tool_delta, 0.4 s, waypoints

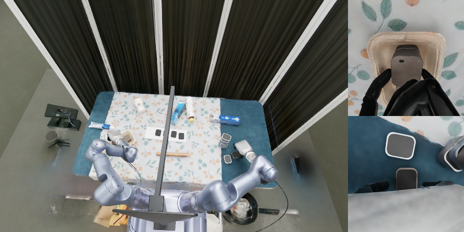R 448 1264 477, -21 98 -6, -30 0 96, 56, tips -15 86 129, -25 132 142, -30 80 93, -38 85 71, -52 85 59. L -381 1270 548, 12 99 7, -55 1 83, 46, tips 23 89 122, 42 128 137, 34 78 80, 43 82 63, 56 84 49. Camera 1329, 1 86 52, 100 -1 0

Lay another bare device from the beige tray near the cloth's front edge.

R549483514497514507489t500501499i500499500 L482479486503500522485i500501500
